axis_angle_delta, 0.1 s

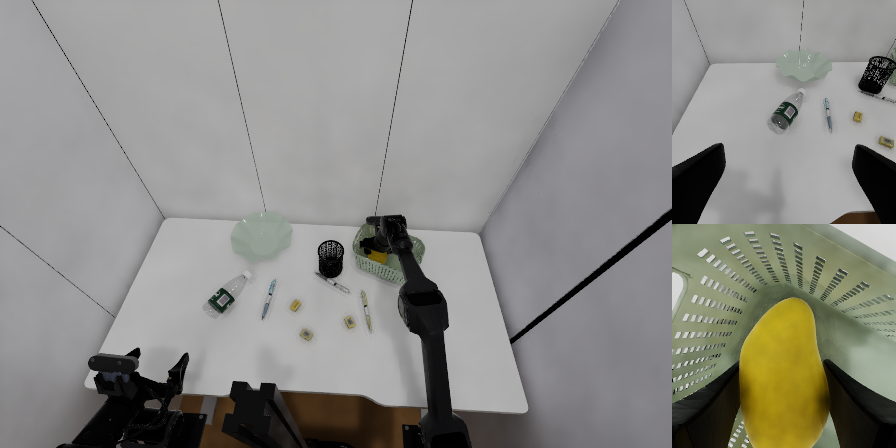R 553 -190 41, 25 10 -96, 14 -99 -6, 60. L 109 298 252, 87 -4 -48, -4 -100 1, 100. Camera -83 -67 965, 63 2 -78, 5 -100 2

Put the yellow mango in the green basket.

right position: 0.2 0.0 -0.3; rotation: 0.66 -0.69 0.29 0.5; gripper: 5.3
left position: 0.0 0.0 0.0
